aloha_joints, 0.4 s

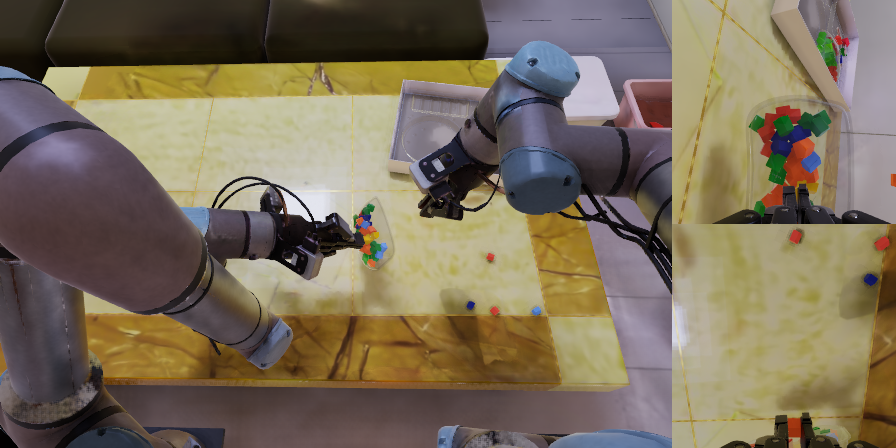R joints 86 -96 121 -111 -72 -94, 410 -119 175, -3 32 -95, -100 0 3, 11. L joints 53 -61 144 -226 -123 -247, 385 1 106, 21 -84 -50, 12 -49 86, 4. Camera 1 -1 857, 49 5 -87, 2 -100 -4
[0.926, -1.071, 2.519, -3.951, -2.140, -4.312, 0.04, 1.494, -1.678, 2.114, -1.943, -1.253, -1.645, 0.13]

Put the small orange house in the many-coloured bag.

[0.926, -1.071, 2.519, -3.951, -2.140, -4.312, 0.00, 1.620, -1.542, 1.969, -1.922, -1.189, -1.808, 0.00]
